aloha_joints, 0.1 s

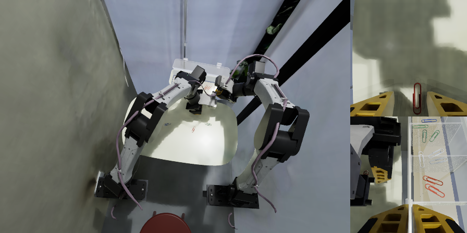R joints -7 118 87 -46 -46 -87, 440 -159 93, 23 70 -67, 97 -15 18, 2. L joints -32 136 107 -50 24 64, 389 -89 20, -5 -43 -90, -99 14 -1, 30. Camera 8 16 817, 38 2 -92, 7 -100 1
[-0.561, 2.372, 1.871, -0.872, 0.410, 1.119, 0.32, -0.119, 2.066, 1.516, -0.797, -0.802, -1.517, 0.02]

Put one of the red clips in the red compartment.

[-0.561, 2.379, 1.841, -0.873, 0.404, 1.111, 0.32, -0.119, 2.066, 1.516, -0.797, -0.802, -1.517, 0.00]
